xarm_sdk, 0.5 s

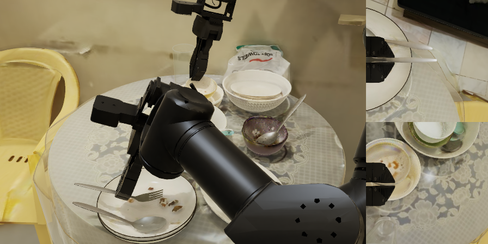R 531 -172 91, 14 24 -96, 77 -64 -4, 5. L 451 323 71, 35 17 -92, 45 -89 0, 9. Camera 55 805 630, 40 -74 -54, -89 -46 -1
right.set_servo_cartesian([531.2, -172.0, 91.3, -177.5, -15.9, 49.8])
right.set_gripper_position(39)
left.set_servo_cartesian([450.7, 323.5, 70.6, 179.7, -22.8, 27.1])
left.set_gripper_position(68)

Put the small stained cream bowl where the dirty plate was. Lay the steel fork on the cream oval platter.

right.set_servo_cartesian([539.6, -168.6, 116.2, -177.8, -16.1, 47.9])
right.set_gripper_position(0)
left.set_servo_cartesian([441.6, 317.9, 83.4, 180.5, -23.0, 25.2])
left.set_gripper_position(0)
